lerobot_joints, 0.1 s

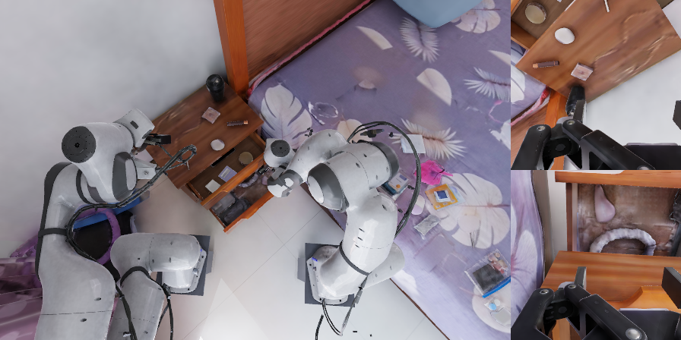R joints 24 31 5 -138 -26 178 5, 425 -24 -32, 12 9 -99, -73 68 -3, 81. L joints 3 -63 8 -160 3 126 5, 347 365 402, 47 0 -88, -2 100 -1, 89. Camera 10 18 1163, 31 1 -95, 7 -100 1
{"right_j1.pos": 23.9, "right_j2.pos": 31.0, "right_j3.pos": 4.6, "right_j4.pos": -138.1, "right_j5.pos": -25.7, "right_j6.pos": 177.6, "right_j7.pos": 5.0, "right_grip.pos": 91, "left_j1.pos": 3.3, "left_j2.pos": -62.7, "left_j3.pos": 7.9, "left_j4.pos": -160.2, "left_j5.pos": 3.2, "left_j6.pos": 125.5, "left_j7.pos": 5.2, "left_grip.pos": 100}

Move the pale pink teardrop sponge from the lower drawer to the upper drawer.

{"right_j1.pos": 29.5, "right_j2.pos": 38.9, "right_j3.pos": -2.2, "right_j4.pos": -137.4, "right_j5.pos": -27.7, "right_j6.pos": 186.1, "right_j7.pos": 4.8, "right_grip.pos": 91, "left_j1.pos": 3.3, "left_j2.pos": -62.7, "left_j3.pos": 7.9, "left_j4.pos": -160.2, "left_j5.pos": 3.2, "left_j6.pos": 125.5, "left_j7.pos": 5.2, "left_grip.pos": 100}
